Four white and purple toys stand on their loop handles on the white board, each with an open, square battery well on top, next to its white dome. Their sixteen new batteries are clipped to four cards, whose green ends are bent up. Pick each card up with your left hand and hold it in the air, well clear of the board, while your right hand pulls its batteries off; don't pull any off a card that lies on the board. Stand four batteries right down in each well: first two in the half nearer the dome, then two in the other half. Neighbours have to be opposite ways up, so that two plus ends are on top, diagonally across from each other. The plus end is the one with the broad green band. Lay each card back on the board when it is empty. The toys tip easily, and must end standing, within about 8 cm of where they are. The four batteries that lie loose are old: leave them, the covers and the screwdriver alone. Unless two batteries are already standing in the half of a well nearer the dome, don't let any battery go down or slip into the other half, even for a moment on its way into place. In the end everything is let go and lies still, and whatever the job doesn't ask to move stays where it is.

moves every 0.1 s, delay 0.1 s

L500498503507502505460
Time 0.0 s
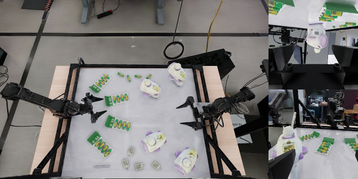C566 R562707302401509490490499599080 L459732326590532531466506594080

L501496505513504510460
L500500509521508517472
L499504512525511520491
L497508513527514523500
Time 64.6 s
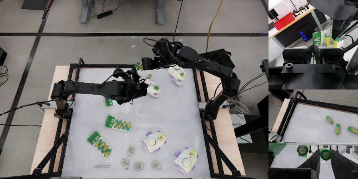C566 R520686365441576528580548537013 L505678358522521595583547470001

R549520505502508490490
R559523517503511487490
R561524520503511485490
R563524520501511484490
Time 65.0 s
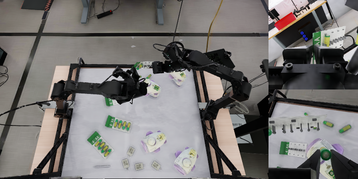C566 R539693367456582536589535528013 L504678359522521595583547471001

R563523518500510485490
R564523514499510485490
R564524511499510484490
R559523507498509485490
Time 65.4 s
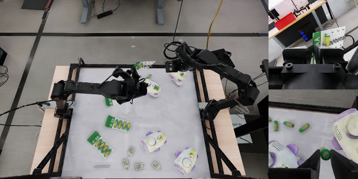C566 R565702373480589540598515515013 L504678359522521595583547471001

R555523504497508486490
R538520501498506491490
R524519499499504494490
R509511499
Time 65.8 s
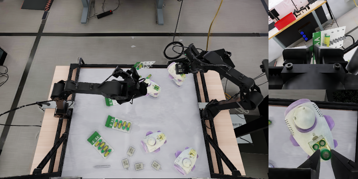C566 R584711374499592538600499505013 L504678359522521595583547471001

R503503500
hold
hold
hold
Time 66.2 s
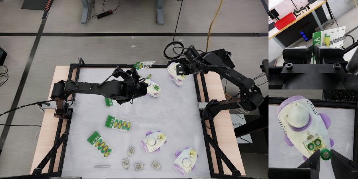C566 R586712374500592538600498504013 L504678359522521595583547471001

hold
R501502500
R500504500
R500504500
R500505500
R500505500
R500504500
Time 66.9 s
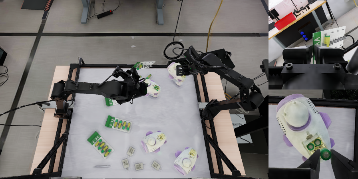C566 R586714374500592538600498504013 L504678359522521595583547471001

R500504500
R500504500
R500504500
R500504500
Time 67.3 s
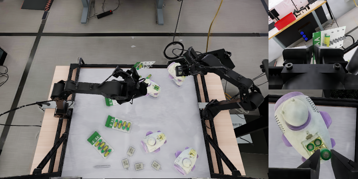C566 R586716374500592538600498504013 L504678359522521595583547471001

R500505501
R500505500
R500503500
hold
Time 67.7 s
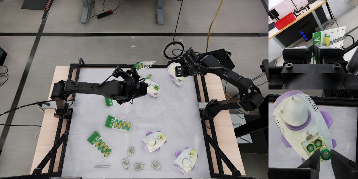C566 R585717374500592538600498504013 L504678359522521595583547471001

hold
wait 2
R499507500
R499514501
R500513500
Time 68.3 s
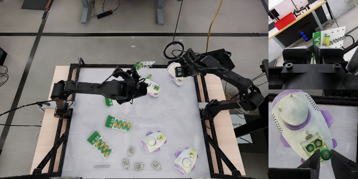C566 R585719374500592538600498504013 L504678359522521595583547471001

R500509500499500501490
R500504500499500501514
R500501500500499500507
R499500499500499500505
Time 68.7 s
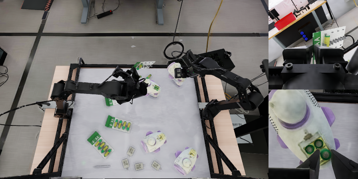C566 R585722374500593538600499503018 L504678359522521595583547471001

R500500500
R500500500
hold
hold
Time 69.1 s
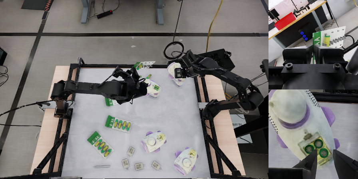C566 R585722374500593538600499504020 L504678359522521595583547471001

R498489500
R495478500501499501500
R474470500502496506500
R455468500503494511500
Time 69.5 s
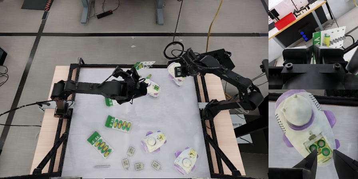C566 R583717374498592538600500506020 L504678359522521595583547471001

R441465497503492514500
R437466493502491515500
R436467487501490516500
R436468483501490516500
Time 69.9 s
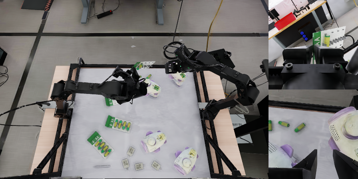C566 R560704373476588541597518517020 L504678359522521595583547471001

R437467478500489515500
R439467475499489515500
R444469474498490514500
R448471474497491512500
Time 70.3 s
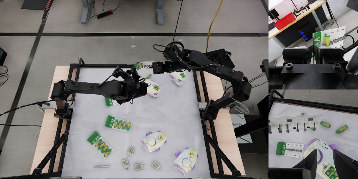C566 R535691365453581535587537531020 L504678359522521595583547471001

R461479483497493508500
R471484491499496506500
R486493498
R495498499
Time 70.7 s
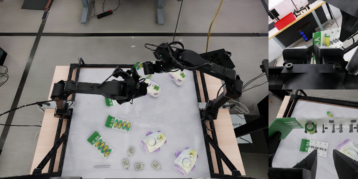C566 R520684359442576529580547537020 L504678359522521595583547471001

hold
hold
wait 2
R495497502
R489495504499499499500
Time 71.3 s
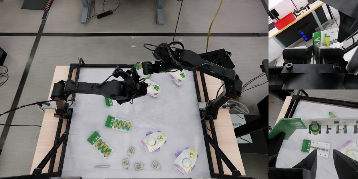C566 R519684359441576529580548537020 L504678359522521595583547471001

R487494508
R489495511
R492497511
R494497510
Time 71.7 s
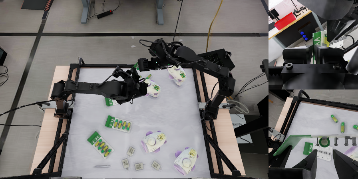C566 R514682363442576528580547536020 L504678359522521595583547471001

R496498508
R498499506
R499499502500500500480
R499500501500500500480
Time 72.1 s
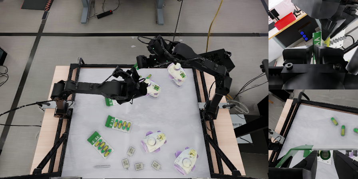C566 R513681366442576528580547536017 L504678359522521595583547471001

R500500500500500500489
R500500500500500500489
R500500500500500500489
R501500498
R502501495
R510505489
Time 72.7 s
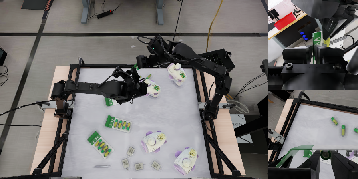C566 R513681365442576528580547537013 L504678359522521595583547471001

R517508485500501499490
R535516496501504495490 L489504509497499496499
R550522508502507491490 L479508516493499493499
R559526517502510488490 L468517524487497487499
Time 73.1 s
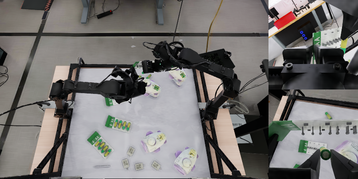C566 R523686362446579530583544534013 L502679361522523595585544470001

R561527519501510486490 L462524529483495484499
R562528518501511485490 L454534529480493480499
R564527516501511485490 L450539527478491478499
R564527512500511484490 L448544520477489477499
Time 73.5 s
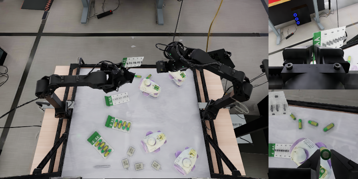C566 R545695368464586537593529524013 L487687371521538590593520470001

R565527510498510484490 L448546515476488476499
R560527507498509485490 L448549507476486476499
R555525503498509486490 L449550502476485475499
R538522500498506490490 L451552494477483475499
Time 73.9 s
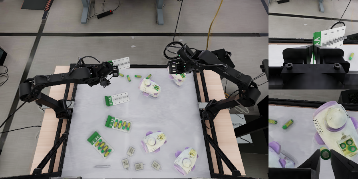C566 R571705372489592539599508510013 L466705378521559578597480488001

R524519499498503494490 L453553489476482475499
R510511499499501497490 L457554482476481476499
R503504500 L459555479476479476499
L466554475477480477499
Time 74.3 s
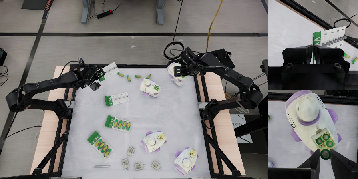C566 R582712371500593537600498505013 L443728373526576560580448531001

L470553474478481478499
L480545480484487484499
L487539486489491490499
L496526494496496495499
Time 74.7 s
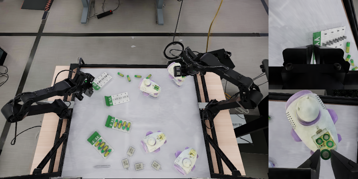C566 R582712371500593537600498505013 L433746365533582547555443561001

L499519497
L500510499
L500504499
L500502499
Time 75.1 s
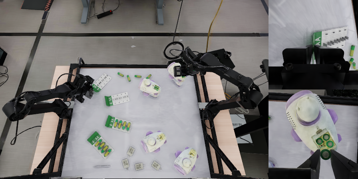C566 R582712371500593537600498505013 L432753364536581547550441564002

L499502498
L499502498
L499502498
L500501499
L499502499
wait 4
R501501500501500501490
R501503500
R501504499
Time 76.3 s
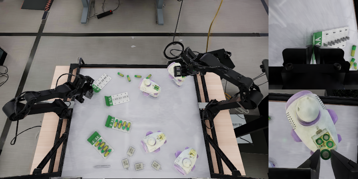C566 R582712371500593537600498504013 L431753364535581546550442564002

R500504500
R500504500
R500504500
R500504500
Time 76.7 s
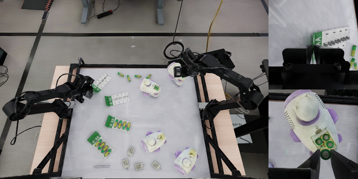C566 R582714371500593537600498504013 L431753364535581546550442564002

R501504500
R500503500
R501504501
R501505501
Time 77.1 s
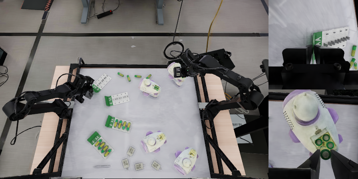C566 R582715371500593538600499504013 L431753364535582546550442564002

R501504501
R500504500
R500505500
R500504500
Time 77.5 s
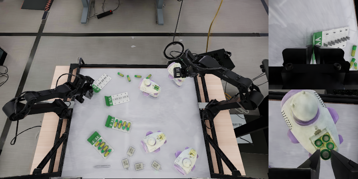C566 R582717371500593538600498504013 L431753364535582546550442564002

hold
hold
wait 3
R499507500 L501499500500500500514
R500514500 L500499500500500500512
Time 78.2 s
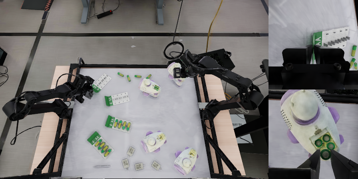C566 R582718371500593538600499504013 L431754364535582546550442564003

R500514500 L500499500500500500509
R500510501 L501499501
R500504501501500500514 L497492496
R500501500501500500507 L493484491
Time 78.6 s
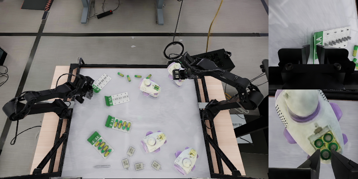C566 R582722371500593538600499504013 L431754363535582545551443565012

R500492499500500500505 L504480480500509500519
R501483499 L517480471500519501519
R501473495 L531485463500529500512
R501467491 L538491458500534500500
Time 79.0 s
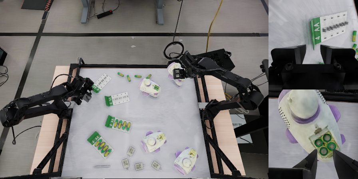C566 R582718371500593538600498505020 L435746354542582538561443555030

R502472490 L539496453500536500500
R502480491 L537497450500536500500
R501490495 L532500446500536500500
R500496499 L529503443500536500500
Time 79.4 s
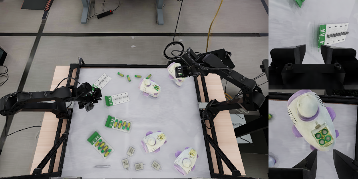C566 R583708368500593538600498505020 L450745334555583513580444519031

L523506446500532500500
L519507450500528499500
L514509465500519499500
L511510478500511499500
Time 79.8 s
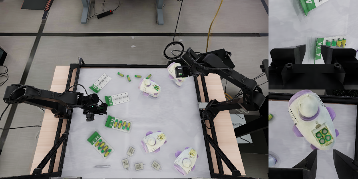C566 R583708368500593538600499505020 L459747313556582489581443484031

L505506491500504500500
L501502497
hold
hold
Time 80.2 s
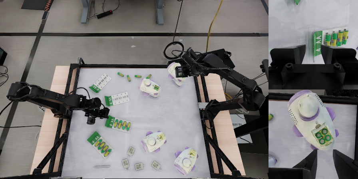C566 R583708368500593538600499504020 L460750309555582485579443478031

hold
L504504499
L508509498
L509511498500499500490
L507511497500499500490
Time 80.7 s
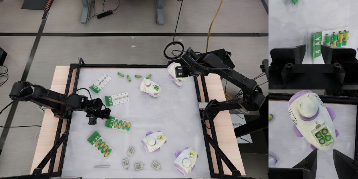C566 R583708368500593538600499504020 L462751309555582485579443478031

R493496496501500501500 L505509498500500500489
R485491492 L504506499500500500494
R475491486502501502500 L502503500500500501479
R469494482502501502500 L500501499500500500482
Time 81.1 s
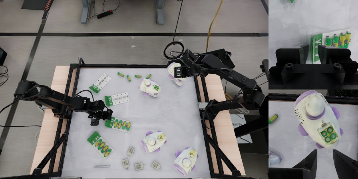C566 R578706365498592539600500505020 L465755308555582486579443479013

R464496475503501504500 L500500500500500500492
R462496472504501505500
R463496468504500506500 L500489500
R465497466504500507500 L500478500
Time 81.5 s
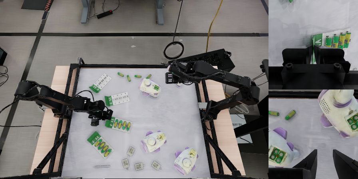C566 R566704357495590543600504504020 L465755308555582485579443479002

R467498463503499508500 L509464508511500503498
R468497462503499508500 L517455516521500505499
R472498460502499509500 L523449522531502507499
R473498459502499510500 L523451525536503509499
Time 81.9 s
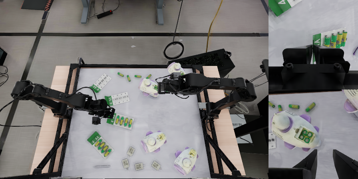C566 R551703340484586549599515506020 L469740312551586501582452468001

R476498457501499511500 L522450521538504509499
R477497456501498511500 L521449520539505509499
R479498454499498512500 L522446514539506509499
R480498454498498513500 L522444510539507508499
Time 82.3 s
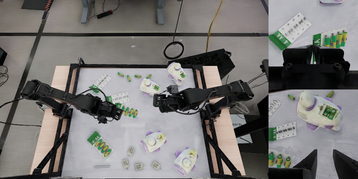C566 R541703323471582550595529509020 L479720320542580542582486445001

R478496456497497515500 L523442503538507507499
R476494459496496516500 L524441499538508507499
R477493485497496513500 L525443493537507507499
R479492508498498509500 L525446488535507506499
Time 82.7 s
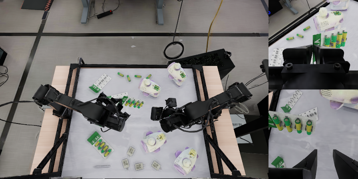C566 R532701307452575545587548511020 L489697321542553574575526439001

R485493518500499504500 L523461488527505504499
R491495516501499502500 L521474489519503503499
R497498509 L512489495509501502499
R499499502 L503496498
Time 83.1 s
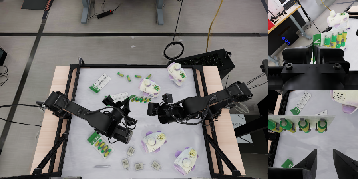C566 R527699313447572544584553513020 L498683316546528584568550447001

hold
hold
hold
hold
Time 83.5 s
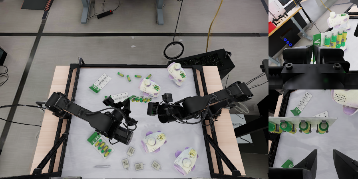C566 R527699313447572544583554513020 L498683316546527585568551447001

R497502505499500501500
R493505510498500501500
R493505514497499501500
R495502515
R497500514
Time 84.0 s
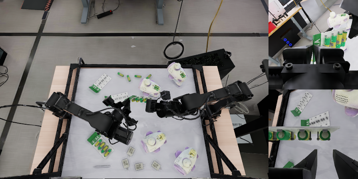C566 R525701317446573542583555512020 L498683316546527585568551447001

R498500512
R499500508
R500500506
R500500503499500500480
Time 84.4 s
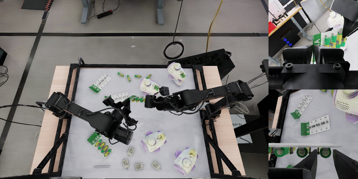C566 R524701321445573541583555512020 L498683316546527585568551447001

R500500502499500500481
R500500500500500500489
R500500500500500500489
R500500499500500500489
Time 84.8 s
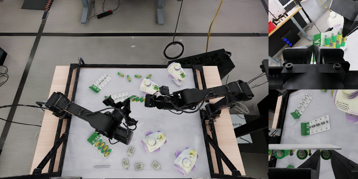C566 R524701322445573540583555511013 L498683316546527585568551447001

R501500498
R501500495
R501502486501499499490
R502503477501497498490
R504504463503489490490
